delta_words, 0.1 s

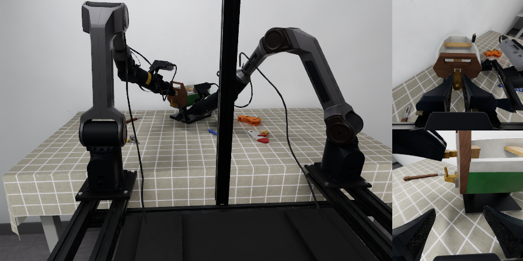R -30 321 976, -62 52 58, 69 0 73, 100. L -104 235 1005, 59 50 64, 74 -1 -67, 18. Camera 375, 0 37 93, 100 0 0

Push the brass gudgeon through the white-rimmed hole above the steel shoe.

R tipaway 0 L right 6 down 2 away 7 tipaway 0 close 2
